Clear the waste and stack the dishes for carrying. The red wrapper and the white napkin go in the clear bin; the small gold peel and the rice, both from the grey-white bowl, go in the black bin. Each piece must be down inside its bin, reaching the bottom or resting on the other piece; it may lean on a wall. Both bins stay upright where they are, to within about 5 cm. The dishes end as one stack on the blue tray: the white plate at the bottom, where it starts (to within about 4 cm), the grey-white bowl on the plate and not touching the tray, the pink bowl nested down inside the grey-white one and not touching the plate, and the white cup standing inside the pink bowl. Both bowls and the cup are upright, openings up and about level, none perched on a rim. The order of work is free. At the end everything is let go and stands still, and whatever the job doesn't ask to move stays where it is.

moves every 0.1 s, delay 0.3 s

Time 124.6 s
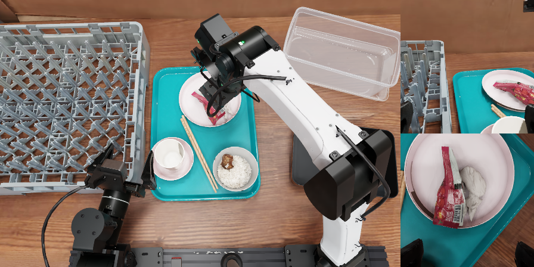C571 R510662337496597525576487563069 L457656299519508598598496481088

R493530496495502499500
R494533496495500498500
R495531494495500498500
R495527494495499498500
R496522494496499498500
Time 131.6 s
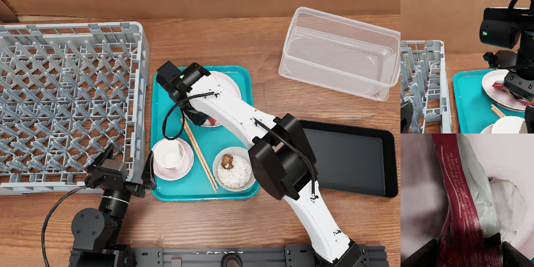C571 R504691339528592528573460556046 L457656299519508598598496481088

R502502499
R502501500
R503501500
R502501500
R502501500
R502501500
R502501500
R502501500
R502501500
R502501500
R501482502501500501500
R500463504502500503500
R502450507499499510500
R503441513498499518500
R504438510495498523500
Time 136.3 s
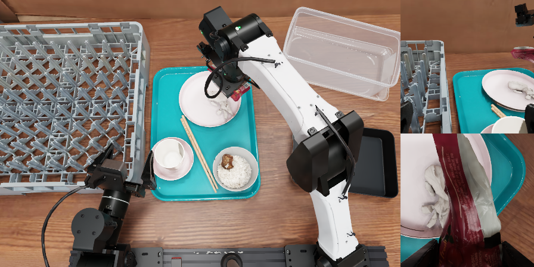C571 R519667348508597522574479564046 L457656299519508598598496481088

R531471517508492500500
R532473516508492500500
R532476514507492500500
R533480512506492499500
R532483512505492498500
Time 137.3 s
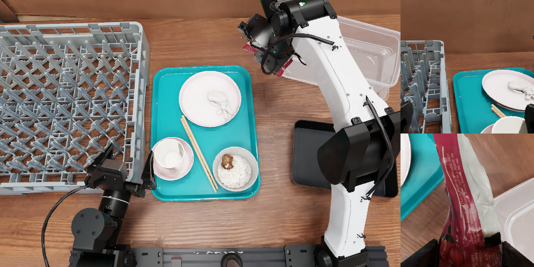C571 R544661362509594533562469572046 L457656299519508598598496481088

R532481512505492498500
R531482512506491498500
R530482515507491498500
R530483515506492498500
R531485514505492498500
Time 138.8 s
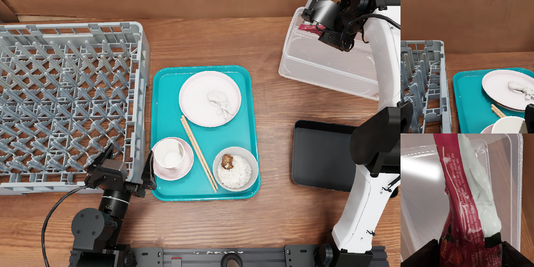C571 R583657380510587548540453578046 L457656299519508598598496481088

R517525510497494500500
R511528508497496501500
R507529506496497502500
R504530503495498502500
R503533503495499502500
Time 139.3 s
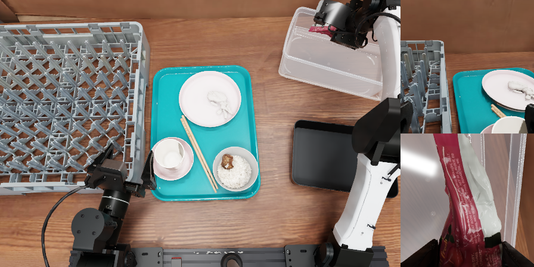C571 R591664384509588547534453581046 L457656299519508598598496481088

R504534503495499502500
R505533503495499503500
R505534503495499503500
R506532503496500503500
R505521502497500502500
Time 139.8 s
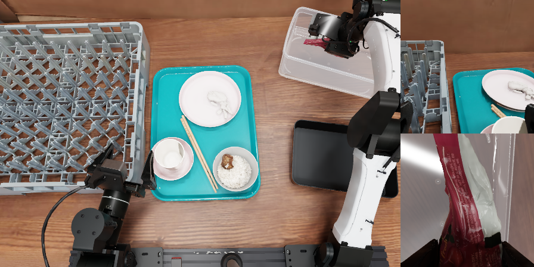C571 R592679385508592539532461586046 L457656299519508598598496481088

R505516502
R504513502
R504515499500500502500
R503514494498500503500
R503514494497500503500
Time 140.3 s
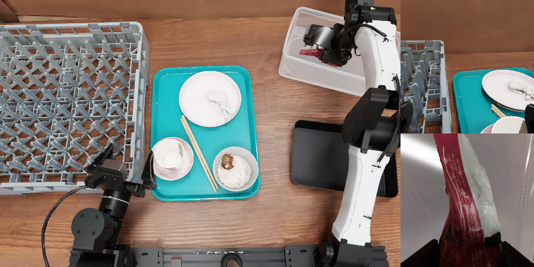C571 R593690386507594534533466588046 L457656299519508598598496481088

R503517493497500503500
R503518493497500503500
R502513494497500502500
R500508494497500501500
R500508494497500501500
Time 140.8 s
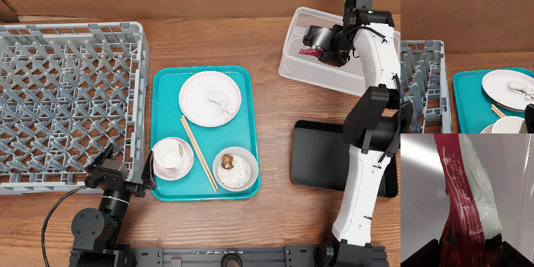C571 R593692387507593536532464587045 L457656299519508598598496481088

R500508494497501501500
R501508494497501501500
R502508494497501501500
R503508494497501501500
R502508494497501501500
R502508494497501501500
R502508494497501501500
R502508494497501501500
R502508494497501501500
R501508494497501501500
R501508495497501501500
R500507495
R500507496
R500507497
R501507496
R501507497
R500507497
R500507497
R500507497
R500507497
R500507497
R500507497
R500507497498500501519
R500507497498500501519
R501506498499500501510
R501503500
R501504499
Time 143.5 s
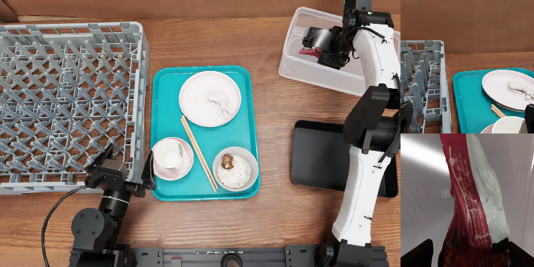C571 R593693386506594535532465588058 L457656299519508598598496481088

R501504499
R501491498501501501500
R502478496503501500500
R502460493505501500500
R504441492507501500500
R502418498512501499500
R503423504514501499500
R500416507517501499500
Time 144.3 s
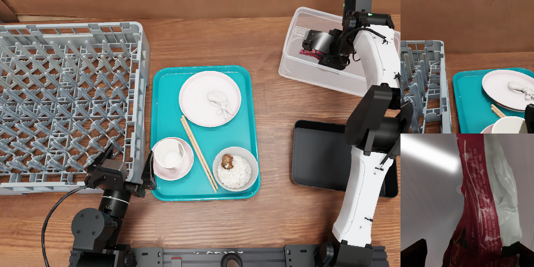C571 R592693382506595532532468589064 L457656299519508598598496481088

R484424502514500499500
R468427499513499500500
R465438498511499501500
R464451496509499502500
R468466492506500503500
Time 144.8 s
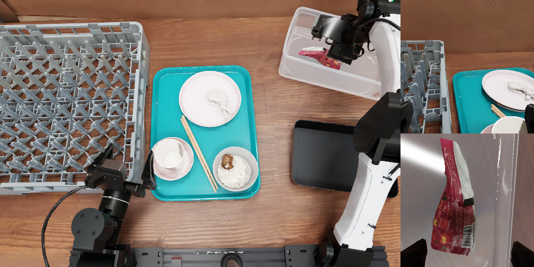C571 R592673381507591540533460586064 L457656299519508598598496481088

R471475488503501503500
R469476487503501503500
R466473487504501503500
R465471487504501503500
R466471488504501503500
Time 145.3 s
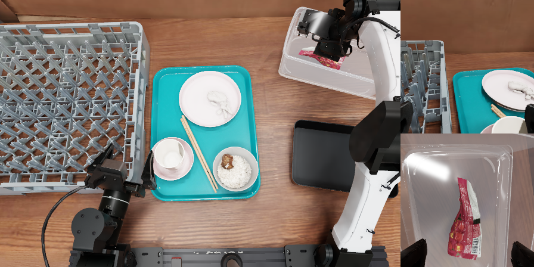C571 R580666378504591542532459586064 L457656299519508598598496481088

R468473487503501503500
R468475486503501503500
R468476486503501503500
R467475486503501503500
R467475486503501503505
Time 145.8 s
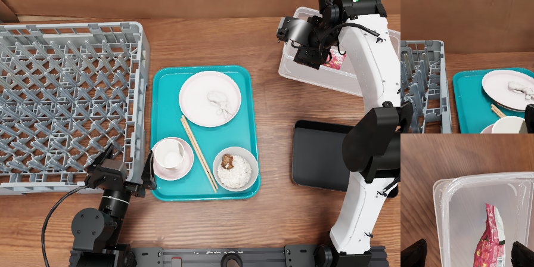C571 R566666371500593537532465588064 L457656299519508598598496481088

R467475487503502503505
R467476486503502503500
R468476487503502503500
R468476486502502503500
R468476487502502503500
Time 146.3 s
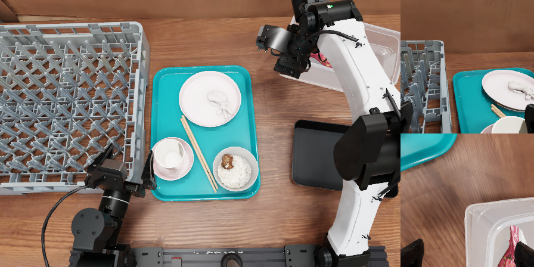C571 R551667364497595531531471590068 L457656299519508598598496481088

R467476488503502503500
R467475490504502503500
R467475490504502503500
R467475491504502503500
R466475492504502504500
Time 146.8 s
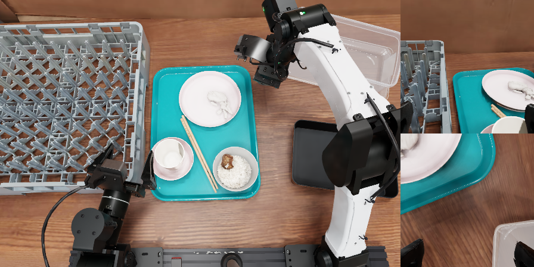C571 R538668356495597524531478593068 L457656299519508598598496481088

R465475494504502504500
R465478494503502504500
R464482494502502504500
R463491493501502504505
R462499493499502504505
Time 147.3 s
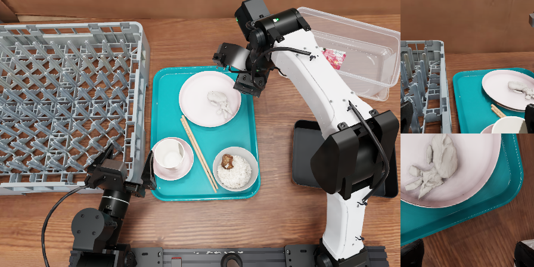C571 R526666349494598520531483593068 L457656299519508598598496481088

R464510495499501503500
R467514499500501504500
R475510502501501504500
R483512502500502503500
R488515502499502502500
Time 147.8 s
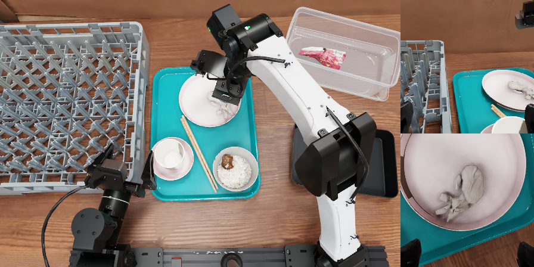C571 R513668344493598517531486594073 L457656299519508598598496481088

R490518501
R490517500
R490513500
R490507500
R494498503501500503500
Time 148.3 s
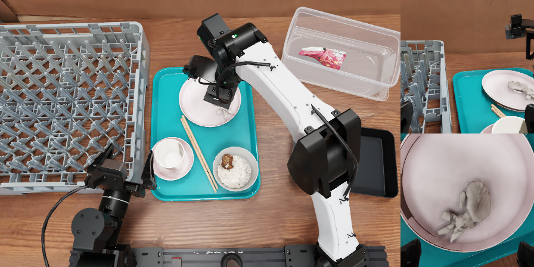C571 R509674344492598516533487594073 L457656299519508598598496481088

R497490505503500503500
R497490506503500503500
R497490505503500503500
R496490505503500503500
R496490505503499503500
R496490505503499503500
R496490505503499503500
R495490505503499503500
R495490505503499503500
R496490504502500503500
R496490504502500503500
R495490504503499503500
R495490504503499503500
R496490504503499503500
R496490504502500502500
R496490503502500502500
R496490504502499503500
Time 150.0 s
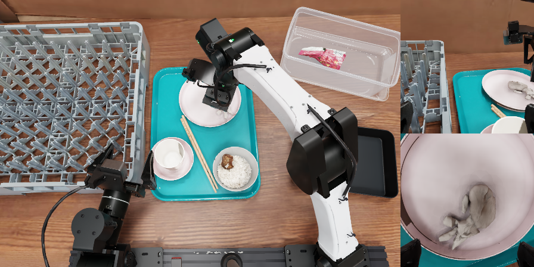C571 R508677344492598516533488594073 L457656299519508598598496481088

R496490505503499503500
R496490505503499503500
R496497507501500502500
R497505509500500501500
R497515514499500500495
R499525516497500499495
R500530518498500499495
R500528518
R498515516
R497511513502499501500
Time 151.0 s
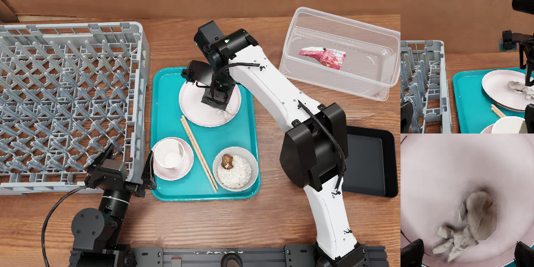C571 R508684346494599512533490594068 L457656299519508598598496481088

R497510511
R498512511
R500513508501500501500
R502514504
R503515502
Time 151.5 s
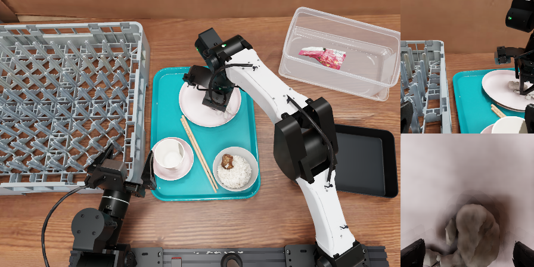C571 R508693349495599511533491594066 L457656299519508598598496481088

R500508501
R496499501
R496500501
R496499504
R497499505
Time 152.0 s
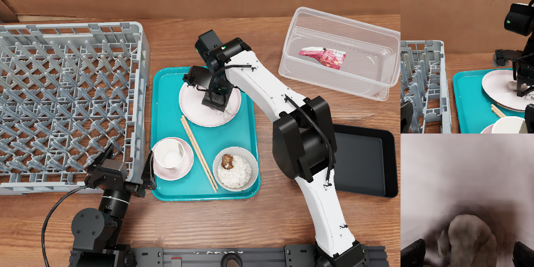C571 R508695350494599512533491594066 L457656299519508598598496481088

R497499505
R497499505
R497499505
R498499504
R498499503
R499499502
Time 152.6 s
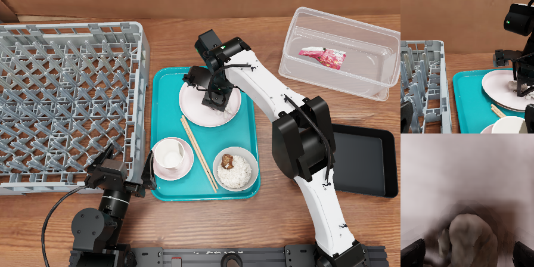C571 R508695350495599511533491594066 L457656299519508598598496481088

hold
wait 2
R499500500501500501495
R499500500501500501495
R500500499500500500495
R501500497500500500495
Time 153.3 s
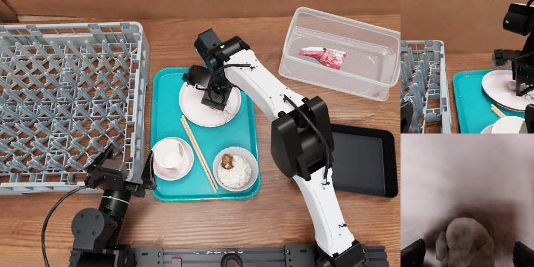C571 R507695350494599512533491594065 L457656299519508598598496481088

R501500498500500500495
R501500498500500500495
R501500498500500500495
R501500498500500500495
R501500498500500500495
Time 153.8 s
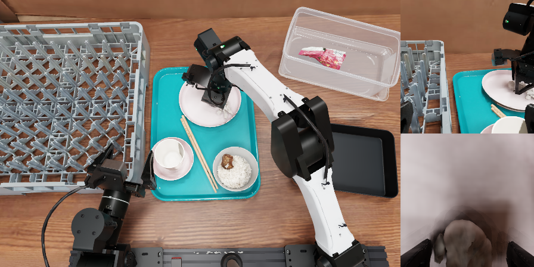C571 R507695351494599512533490594055 L457656299519508598598496481088

R502500498500500500495
R502500498499500500495
R502499497499500500495
R501499498500500500495
R501499497500500500495
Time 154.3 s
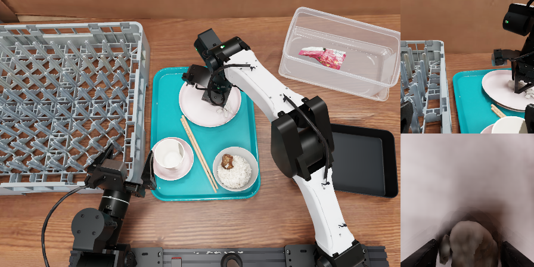C571 R507695351494599512533490594046 L457656299519508598598496481088

R501499497500500500495
R501499497500500500495
R502499498500500499508
R502499498
R502499498
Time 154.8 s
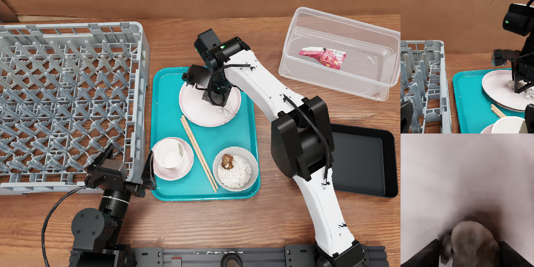C571 R507695351494599512533491594043 L457656299519508598598496481088

R502499498
R502499498
R502499498
R503499498
R503499499
R502499498
R502499498
R502499498
R503499498
R503499498
R501482501502500501500
R500465503504500502500
R500464503503500501500
R499463505503500501500
R499462506502500501500
R500466504500500500500
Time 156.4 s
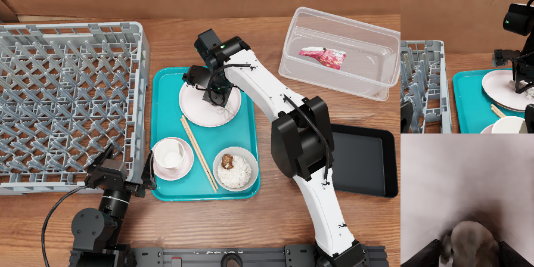C571 R507694350495599510533492594043 L457656299519508598598496481088

R497476504502499501500
R496487504503499502500
R498494501
R498495501
R499495501
